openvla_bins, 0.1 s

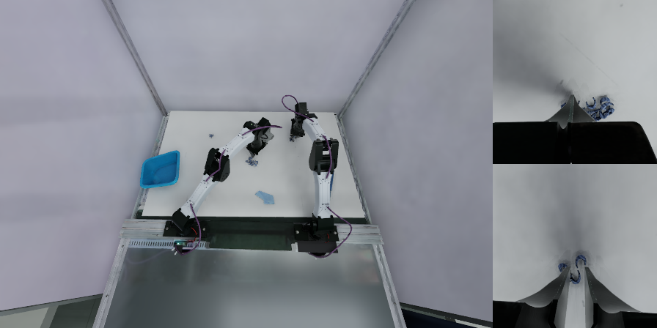R 294 -172 1158, 5 3 100, 99 10 -6, 19. L 44 -51 1100, 15 35 93, 70 62 -35, 0. Camera 952, 0 -49 -87

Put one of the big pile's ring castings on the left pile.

128 126 125 129 128 128 72 128 126 126 129 129 128 0
